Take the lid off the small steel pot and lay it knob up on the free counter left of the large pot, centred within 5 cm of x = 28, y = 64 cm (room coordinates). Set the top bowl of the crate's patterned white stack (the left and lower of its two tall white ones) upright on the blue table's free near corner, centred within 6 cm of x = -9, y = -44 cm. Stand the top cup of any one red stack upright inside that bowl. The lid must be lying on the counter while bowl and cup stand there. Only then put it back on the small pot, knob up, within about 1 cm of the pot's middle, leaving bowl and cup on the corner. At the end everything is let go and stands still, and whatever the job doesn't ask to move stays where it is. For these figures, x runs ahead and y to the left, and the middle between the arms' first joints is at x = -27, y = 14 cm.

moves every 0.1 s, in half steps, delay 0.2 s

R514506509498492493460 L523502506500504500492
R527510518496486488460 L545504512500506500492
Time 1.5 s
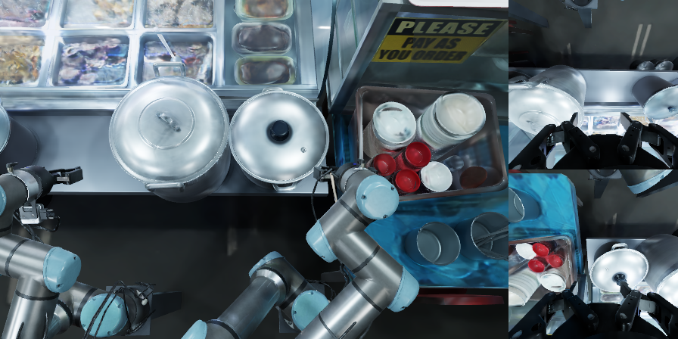C573 R557734326499588547400499500087 L375732323498587549400499498087

R555522537490470475460 L589506524498512499492
R576530553485458465490 L626510533497518501490
R599536568482446455460 L663514544497524501500
R614542580481438448471 L688514549497528501500
R619546584478434443482 L704514553497530501500
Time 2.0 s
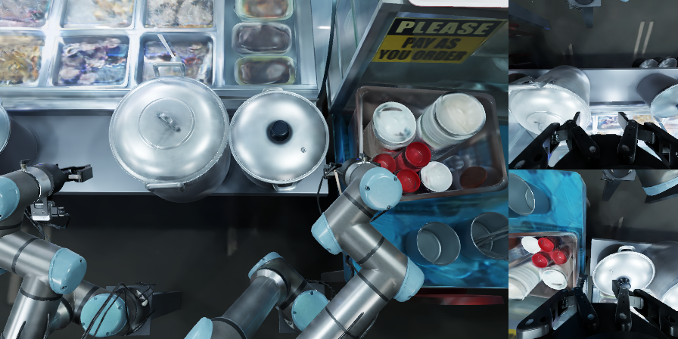C573 R562737329502590544401507490053 L384732326501588548400499502079

R620548584477432441482 L714514556497530501500
R614550580477430441494 L718514556497532501500
R606550577477430441500 L720516557497532501500
R600558575477434445500 L722516557497532501500
R599564574481438448500 L722516557498532499500
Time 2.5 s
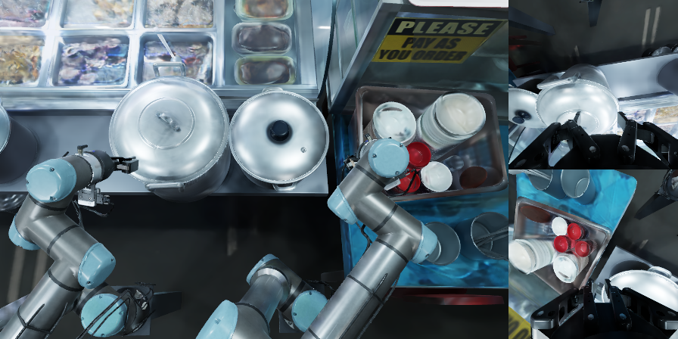C573 R580744341515592536416531456029 L414735334507588546402499518077

R597590578486456463500 L722516557496532499500
R600612583490470475500 L722516557496532499500
R583614575495484485500 L722516555496532501500
R568610563496492492500 L722516555497532501500
R546582542 L724518558497534501500
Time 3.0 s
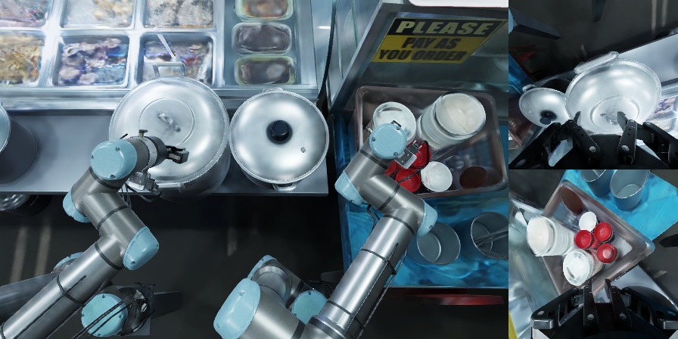C573 R595755353527590534440543432029 L447737343514589543406499534077

R527554525 L724520558497536501500
R514530514 L721528559496542501500
R508516507 L719534560496548501500
R503508503 L713552565496540501500
R502504501 L708566567498530499500
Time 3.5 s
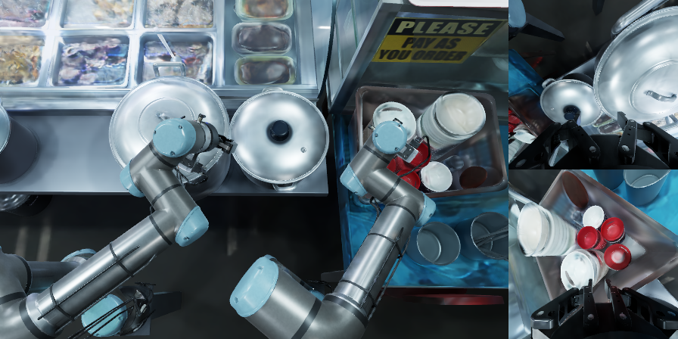C573 R602766359528590534443544430029 L480740352521590538414499550077

L686586568498518499500
L666604569500510500500
L629604560
L596602552
L562574535
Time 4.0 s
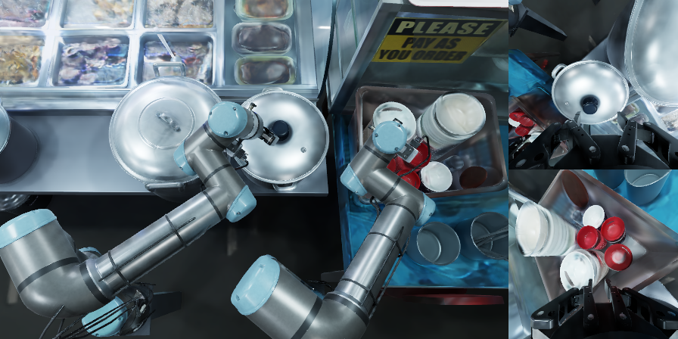C573 R602767360528590534443544430029 L509751362526591533422500562077

L536550524
L519528513
L511514506
L505506504
L504502501
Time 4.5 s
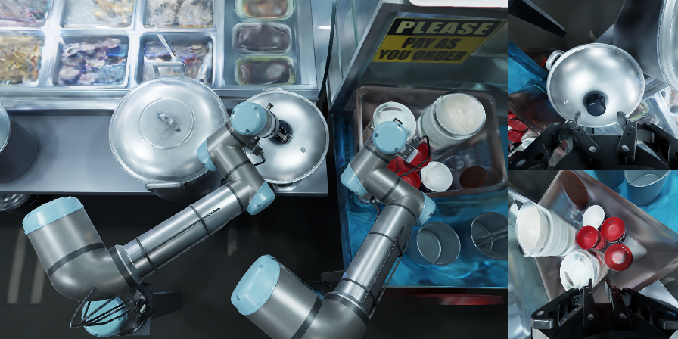C573 R602767360528590534443544430029 L518761367526591533422500563077

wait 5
L506514506
L513530511
L523552519
L527568525
L526572527
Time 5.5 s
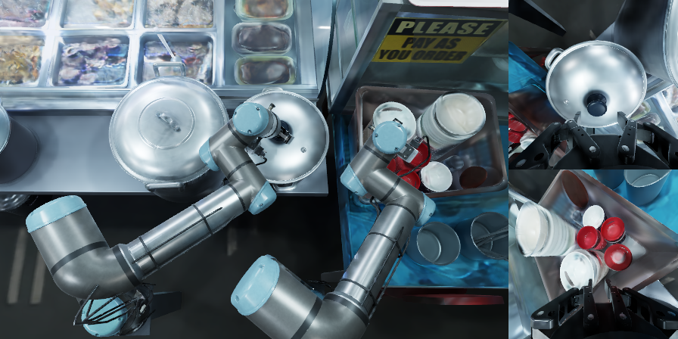C573 R602767359528590534443544430029 L519763368526591533422500563077

L523570525
L517562523
L512552519
L508538514
L503526510
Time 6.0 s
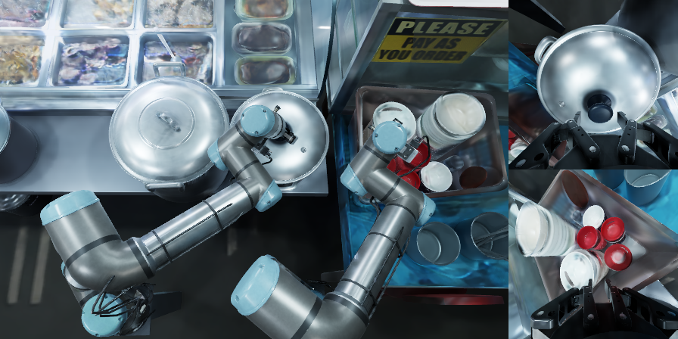C573 R602767359528590534443544430029 L523772371527591533423500563077

L501516504
L499510504
L497506501
hold
hold
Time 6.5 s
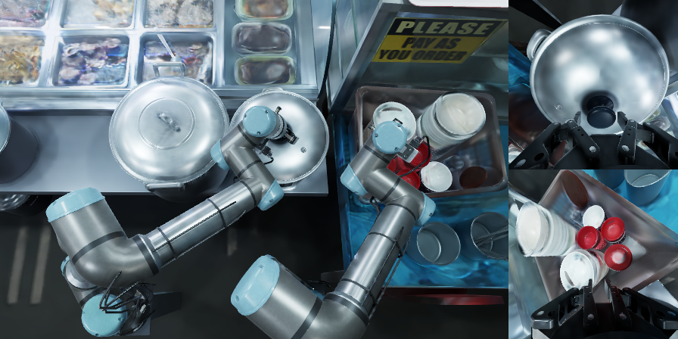C573 R602767359528590534443544430029 L524776372527591533423500563077

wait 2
L500496500
L500496500
L500496500
L500496500
L500496500
L500494500500500500460
L500496500500500500460
L500498500500500500460
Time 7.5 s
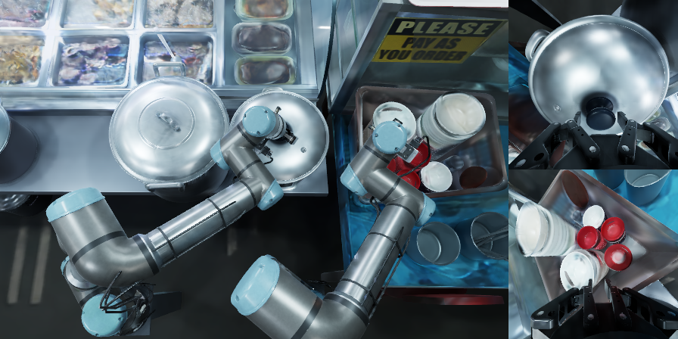C573 R602767359528590534443544430029 L524777372526591533422500563077

hold
L500500500500500500460
L503502499500500500460
L507482498500500500460
L513462498500500500460
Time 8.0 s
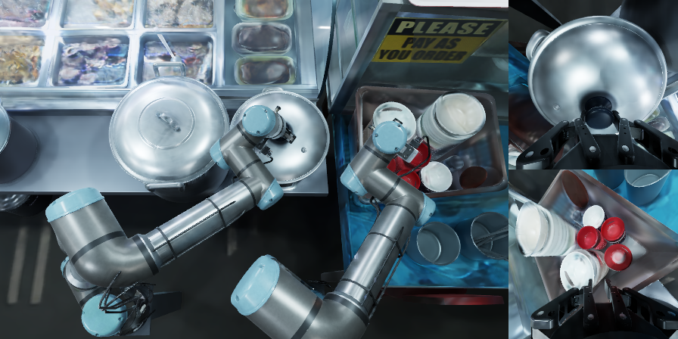C573 R602767359528590534443544430029 L524776373526591533422500563058

L526418499
L536380500
L540338500
L542308501
L513294498
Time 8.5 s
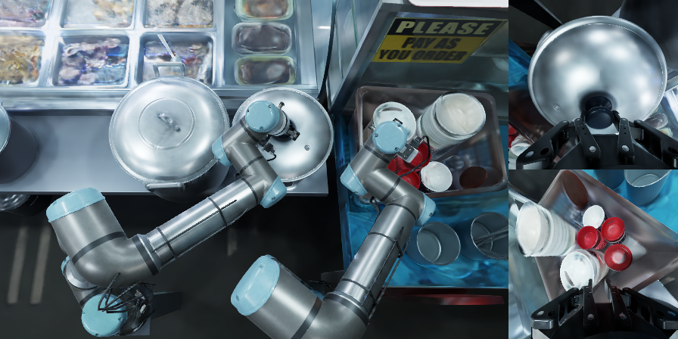C573 R602767359528590534443544430029 L526768373526591533422500563058

L484286498
L425312496
L374338497
L325382496
L293420495
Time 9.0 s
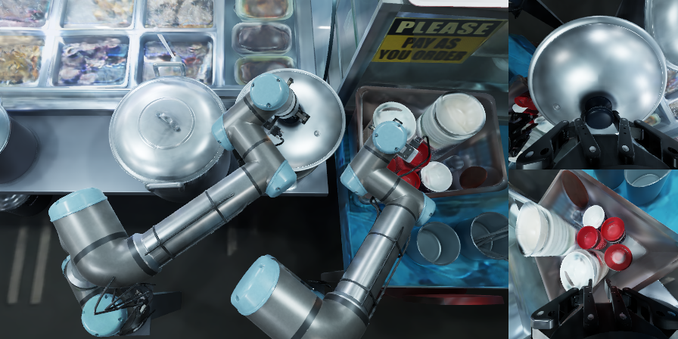C573 R602767359528590534443544430029 L527738372526591533422500563058

L276456495
L266478494
L262490492
L260496492
L260500492
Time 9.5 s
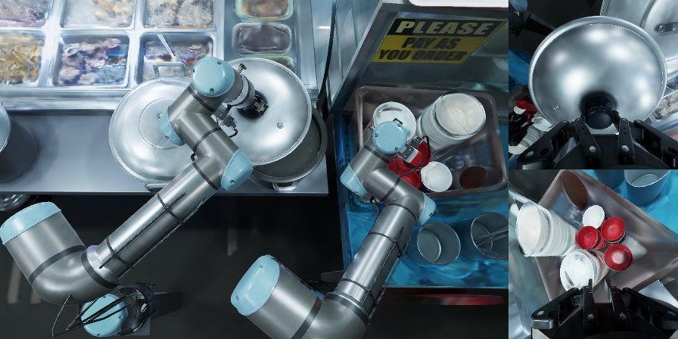C573 R602767359528590534443544430029 L497726372526591533422500563058

L260502493
L260502493
L260502493
L260502493
L260502492
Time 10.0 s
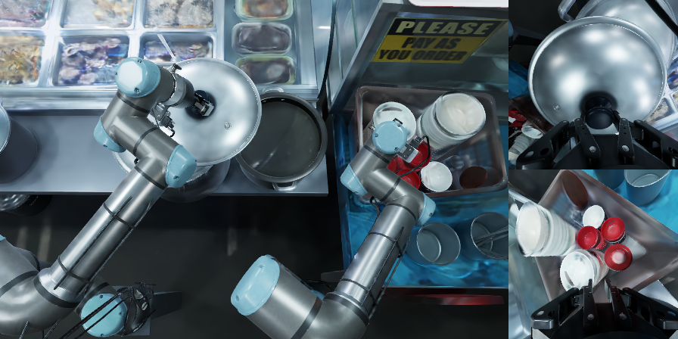C573 R602767359528590534443544430029 L461726371526591533422500563058

L260502492
L260502492
L260502492
L260502492
L260502492
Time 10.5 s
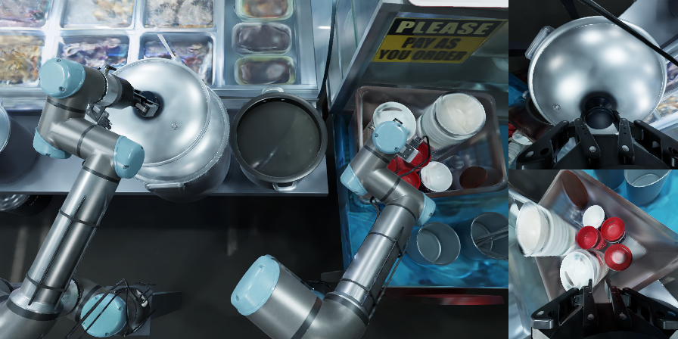C573 R602767359528590534443544430029 L425725371526591533422500563058

L259502491
L259500491
L260500493
L260506493
L260510493
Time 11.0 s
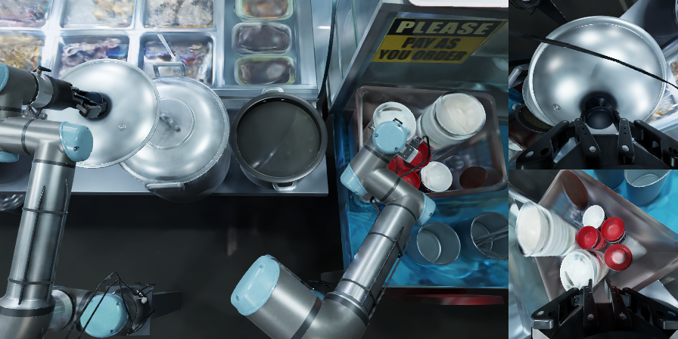C573 R602767359528590534443544430029 L389725370526591533422500563058

L266534494
L273558492
L315608494
L355652494
L414690496
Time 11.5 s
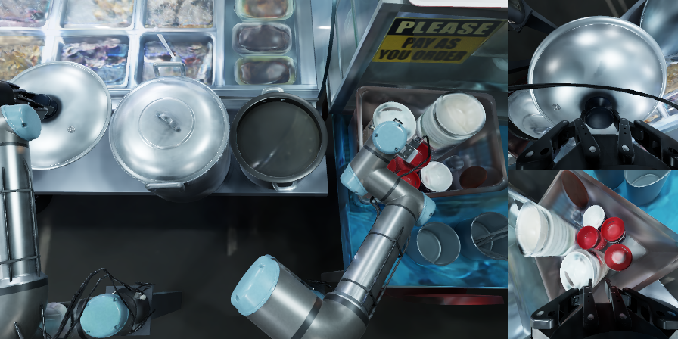C573 R602767359528590534443544430029 L354729369526591533422500563058

L463716497
L494728498
L514736497
L516740497
L514742497
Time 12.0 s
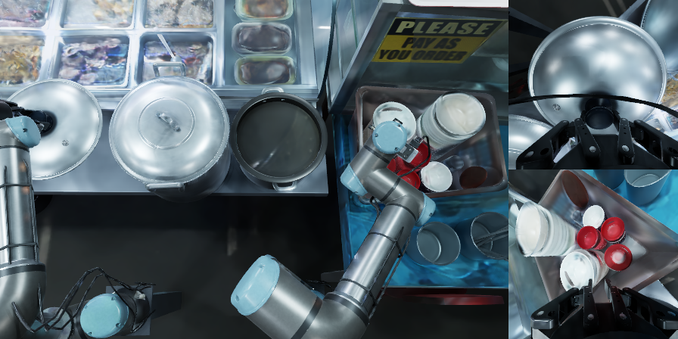C573 R602767359528590534443544430029 L341756369526591533422500563058

L510744497
L506744496
L504736495
L502730494
L502698494
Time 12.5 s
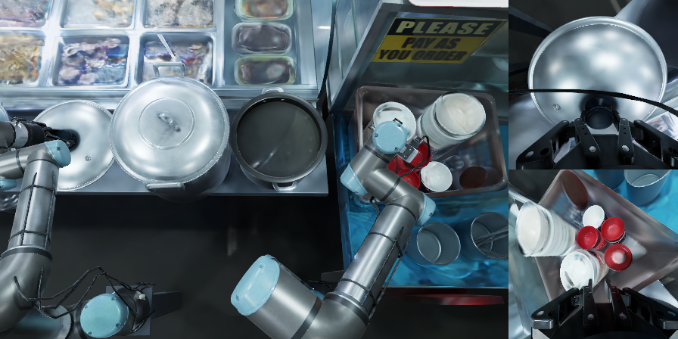C573 R602767359528590534443544430029 L343791369526591533422500563058

L501668496
L501628496
L501596496
L501562496
L501540498
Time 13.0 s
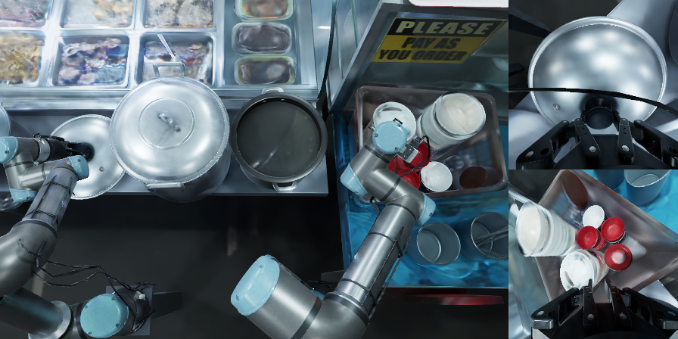C573 R602767359528590534443544430029 L343819368526591533422500563058

L501522498
L501514498
L501508498
L501506498
L501506498
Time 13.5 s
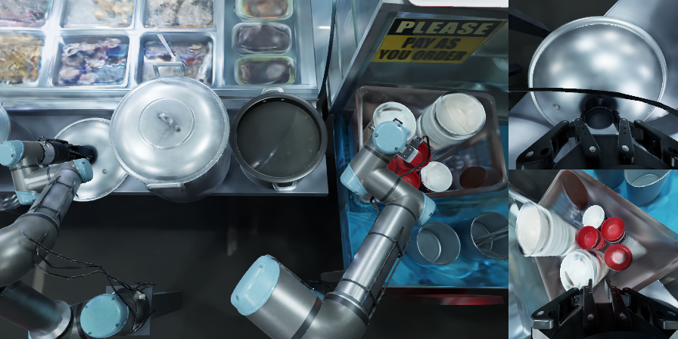C573 R602767359528590534443544430029 L343825368526591533422500563058

hold
hold
hold
hold
hold
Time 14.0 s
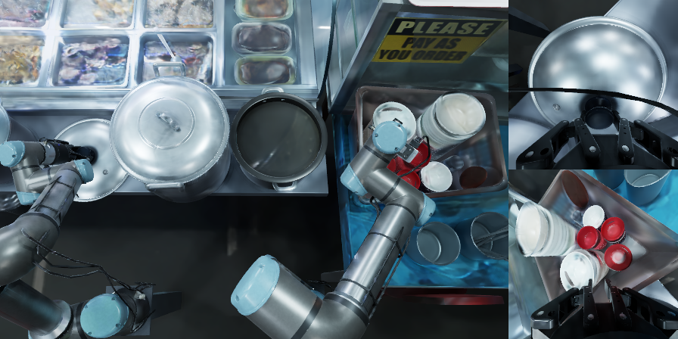C573 R602767359528590534443544430029 L343826368526591533422500563058

hold
R509512510 L500498500500500500522
R517526519 L500498500500500500522
R526544529 L495482496500500500522
R531558537 L491466490500500500522
R530560534 L482440481500500500521
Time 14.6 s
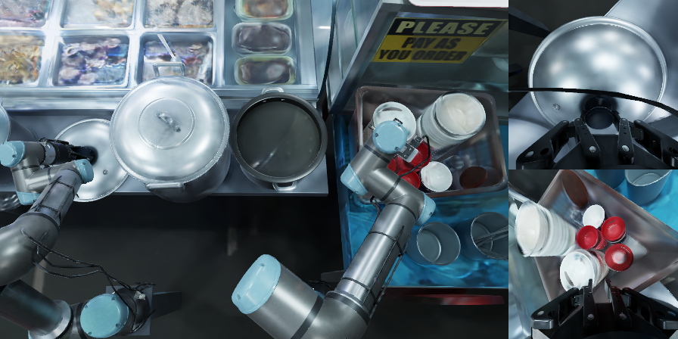C573 R603768360528590534443544430029 L343826368526591533422500563058

R527560531 L474418471500500500505
R521554525 L473412469
R517548519 L475414470
R512534513 L480436478
R508522507 L488458487
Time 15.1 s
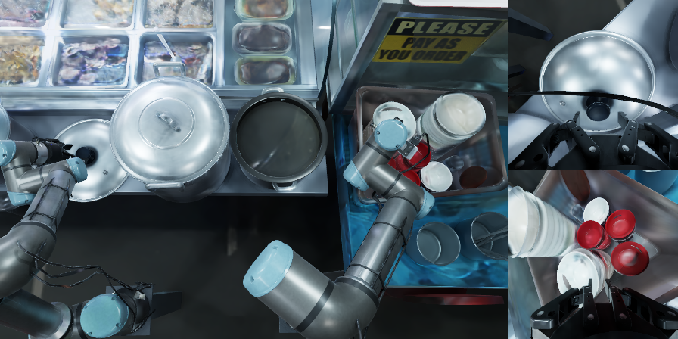C573 R607776365528590534443544430029 L341817365526591532422500563079

R505514504 L492474493
R501508503 L495486496
R502504501 L496492499
L498494499
L498496499
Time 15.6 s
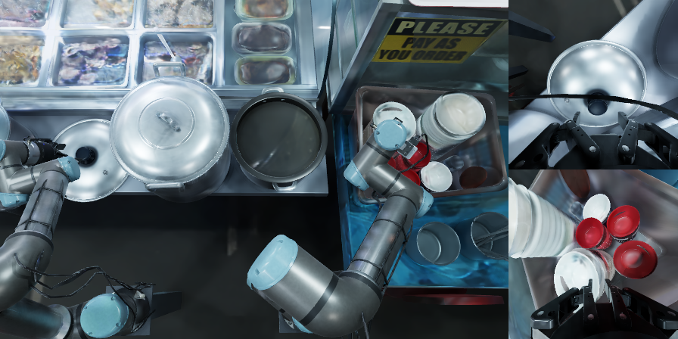C573 R608779366528590534443544430029 L339811363527591532422500563080

hold
hold
hold
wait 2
R498500499500500500470
R498500499500500500470
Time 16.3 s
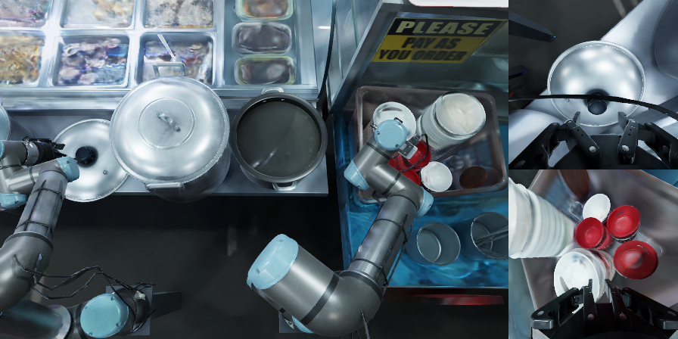C573 R608780366528590534443544430029 L339811363527591533422500563080

R498500499500500500470
hold
R499498502500500500484
R500498500500500500494
R500484500500500500495
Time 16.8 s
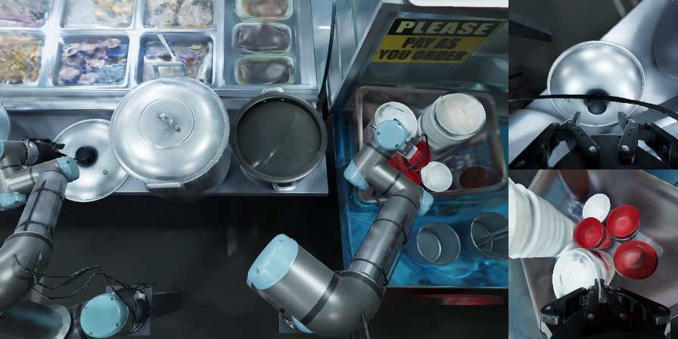C573 R608780366528590534443544430005 L339811363526591533422500563080

R500468500500500500495
R499442496
R500418494
R501414485
R501416479
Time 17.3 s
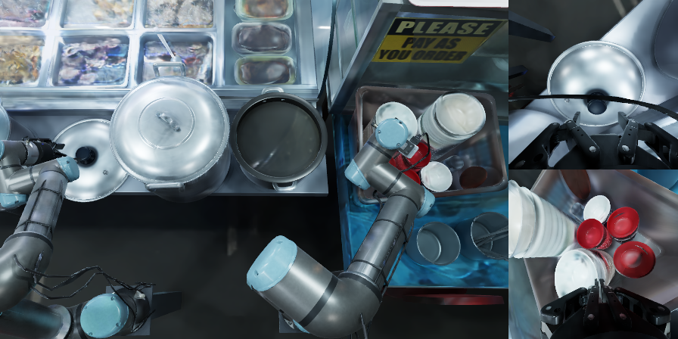C573 R608777366528590533443543430004 L339811363526591533422500563080

R502438482
R503458486
R503476492
R503486497
R503494499
